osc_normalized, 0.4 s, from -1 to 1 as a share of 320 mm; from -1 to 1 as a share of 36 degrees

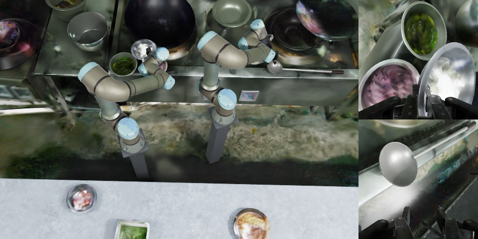R 187 -702 184, -40 -36 -84, -65 -53 54, 45. L 463 49 201, 60 15 -78, 77 16 62, 11. Camera -880 293 1920, 44 -15 -89, -32 -95 0

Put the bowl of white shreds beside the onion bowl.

[0.000, 0.000, 0.000, 0.000, 0.000, 0.000, -0.04, -0.199, -0.272, -0.140, -0.005, -0.027, -0.618, 1.00]
